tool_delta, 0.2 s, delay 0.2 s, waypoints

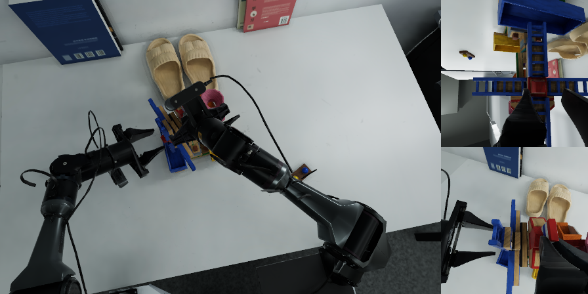R -70 655 278, -40 71 59, 83 0 56, 8. L -166 739 240, 71 50 50, -54 -6 84, 47. Camera 930, 0 96 29, 100 0 0

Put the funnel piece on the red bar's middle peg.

R494500507500500500492 L500500500502499500501
